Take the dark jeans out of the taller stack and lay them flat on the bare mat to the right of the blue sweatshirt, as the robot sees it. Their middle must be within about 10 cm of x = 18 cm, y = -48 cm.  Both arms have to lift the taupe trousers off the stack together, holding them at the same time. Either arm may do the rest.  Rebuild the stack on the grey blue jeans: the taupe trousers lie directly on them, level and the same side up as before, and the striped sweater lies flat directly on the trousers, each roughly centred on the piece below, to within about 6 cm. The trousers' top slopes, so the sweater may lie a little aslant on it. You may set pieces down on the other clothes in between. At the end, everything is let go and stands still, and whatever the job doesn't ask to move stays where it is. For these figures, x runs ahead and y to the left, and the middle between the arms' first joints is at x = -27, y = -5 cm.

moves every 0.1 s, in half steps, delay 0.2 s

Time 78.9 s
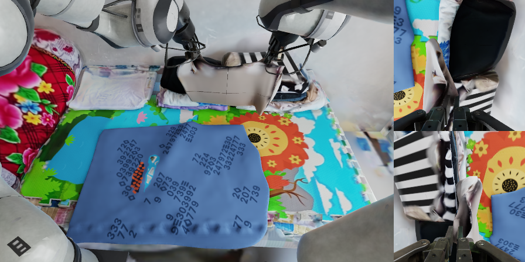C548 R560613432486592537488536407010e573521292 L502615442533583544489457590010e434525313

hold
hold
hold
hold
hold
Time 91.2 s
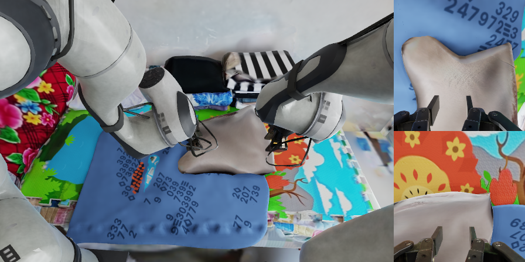C548 R562661384484597518493517402042e575520285 L505666389532591526497474596042e442526311

R562456563500502500506 L562424597509496495506
R565464567500500498506 L563430601509496495506
R567470570498500498505 L563438603506496497506
R569476572498500498500 L565446610508496497500
R568478574 L566452614508496499500
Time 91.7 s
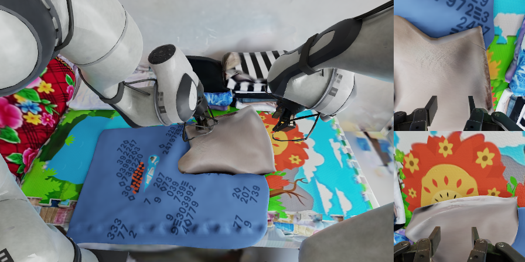C548 R569651398483596522491521403048e576520287 L513655402533590529495471596048e442526312

R568478576498500498500 L566456616508496499500
R566478578 L568458618508496499500
R564478577500500500500 L567456620508496499500
R564476577 L565454620508494499500
R564478579500502502500 L565456622510494499500
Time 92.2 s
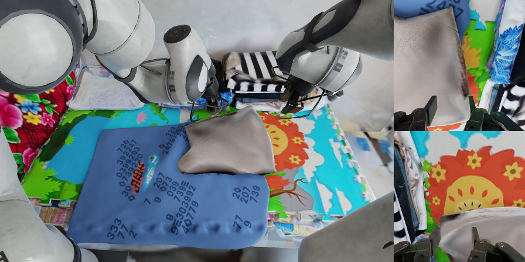C548 R578646413485596524492523403048e575522296 L522649416534589531494469595048e446530317

R566480580500502502500 L565458622510494499500
R564484577502502502500 L563462620510494499500
R566492580 L563470622510494499500
R566500580502502502500 L563476624510494501500
R566504578 L559482621510496501500
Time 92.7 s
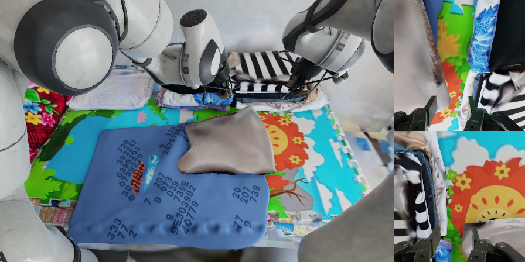C548 R586642429485595527492526404048e574525307 L531645432534588533493467594048e453536324

R564510575 L557488619510494501500
R561512569500502504500 L554492614510494499500
R558512561 L547492606508494499500
R548508543 L535488588508494499500
R543506533502500504500 L525488581508494499500
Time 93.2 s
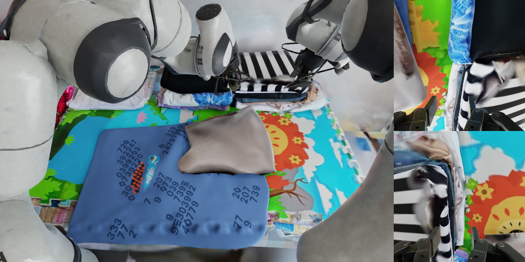C548 R593643443486595529492528404048e573531319 L540646446533587536492465593048e460545332

R537504526e524516523 L520484573508494501500
R534502522 L517484568506494501500
R534500518 L515482564506494501500
R537498514 L513480562506496499500
R533498510 L508480557508496499500
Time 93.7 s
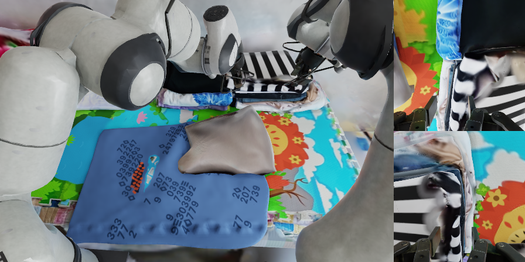C548 R596646450486594530492529405048e574535326 L545649452533587537492464593048e464552336

R531498509 L506480555506494499500
R529498509 L508480555506494499500
R529498509 L510480555506494499500
R528496505 L509478551506494499500
R526494501 L505476547506496501500
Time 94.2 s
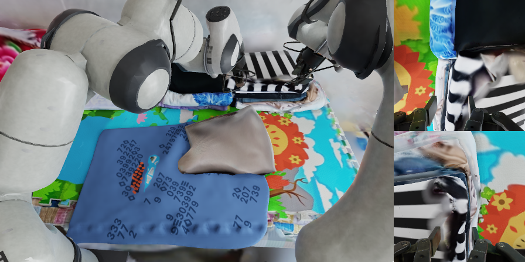C548 R598648454486594530492529405048e575537329 L546651456533587537492463593048e466556338

R525492497 L501474542506496501500
R523490494 L500472540506494501500
R521490494 L498472540506494499500
R515492496 L496472540506494499500
R504494496 L498476536506496499500
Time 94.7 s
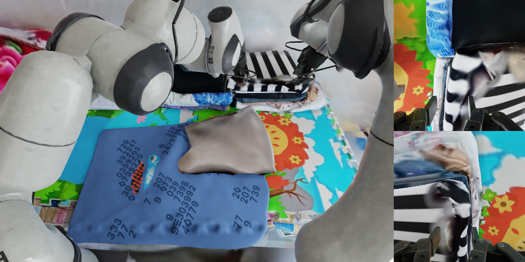C548 R601648454485594530491529405048e576538330 L548651457533587537492463593048e467558339

R496498498 L501482524
R492498497 L505490513
R494498497 L508496501
R498498496 L506500497
R500498496 L505500494
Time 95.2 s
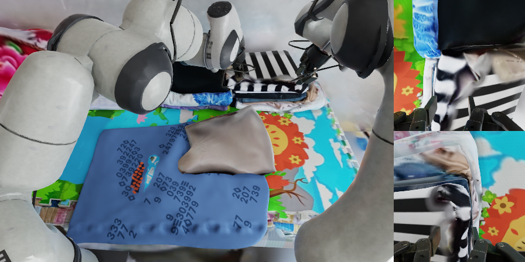C548 R602647454484594530491529405048e577538330 L546648462532585541490460591048e466559341

R500498496
R500498496
R500498496
R500498496
R500498496
R500498496
R500498496
R500502496 L500502498
R500506496 L498506500
R498518496 L498516500
R498528498 L498526500
R498540500 L498540500
R500550504 L498550500500498500500
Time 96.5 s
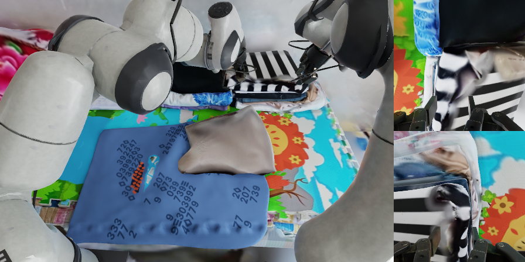C548 R602648454484594529491528405048e577538330 L547649462533585540490461591048e466559341

R501544508 L498540500
R503548512 L498538500
R502548514504498496500 L500532502
R502546514504498496500 L500530502
R502538514 L500522502
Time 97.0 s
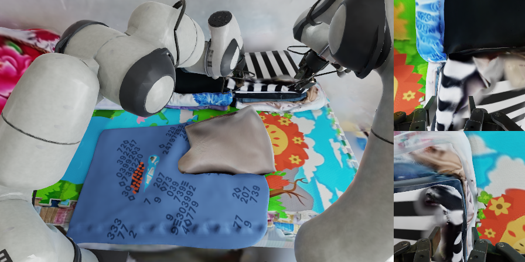C548 R601653453483594529490527404048e577539331 L547655461532586540490461592048e467562342

R502536514 L500520502
R502532514 L500520502
R504534515 L500522502
R505534513 L500522502
R505534513 L500520502
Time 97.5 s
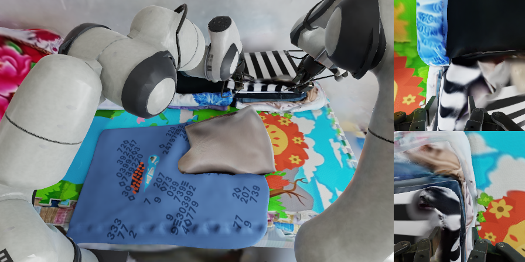C548 R601657453484594529490528404048e577540333 L547659461532586540489461592048e467563343

R505532513 L500520502
R505528513502496498460 L500514502502498498460
R505522513502496498460 L500514502500498500460
R506520515504498498460 L500514500500498500460
R505520513502498498470 L499520494498500502468
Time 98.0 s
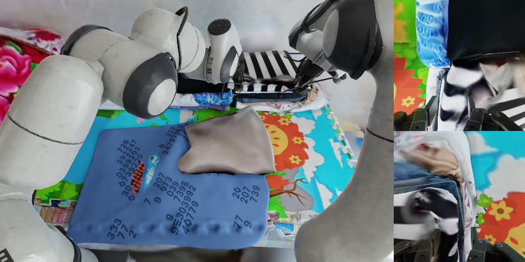C548 R601659453484594529491528404038e577541334 L547660462532585541489461591039e468564344

R503524508502498500485 L497524492498500502483
R501524506500498500486 L497524492498500502486
R501522506500498500486 L497524492498500502486
R501520506500498498486 L497524494498500502486
R501520506 L497522494
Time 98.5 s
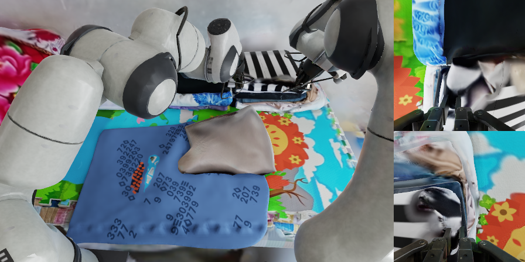C548 R602659454484594531491529405014e577542334 L547659463533585542488460591014e467564344

R502520504 L497522494
R502518504 L497522494
R502518504 L497522494
R500518504 L497522494
R500518504 L497522494
R500518502 L497522494
R500518502 L497522494
R500518502 L497522494
R500518502 L497522494
R500518502 L497522494
R500518502 L497522494
R500518502 L497522494
R500518502 L497522494
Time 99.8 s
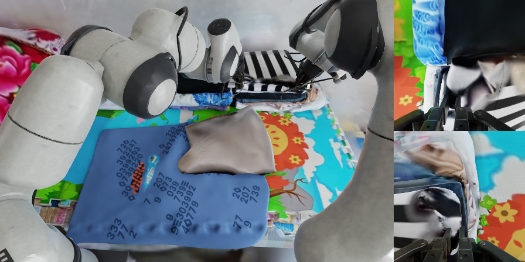C548 R602659454484594531492530405014e578542334 L547659462533585542488460591013e468564344

R500518502 L497522494
R500518502 L497522494
R500518502 L497520494
R500514502 L497518494
R500512502 L497516494
R500504502 L497508494
R500498502 L497502494
R500486502 L497490494
R500476500 L497478494500498502490
R500458500500500500490 L497462494
R500442498 L497446492
R498422496502500500490 L495424491502498500490
R497404492504500500490 L495406491504496500490
R495386487 L493392491506496501490
R494376483502500500490 L491386487506496501490
R493372475502502500490 L490384481506496501490
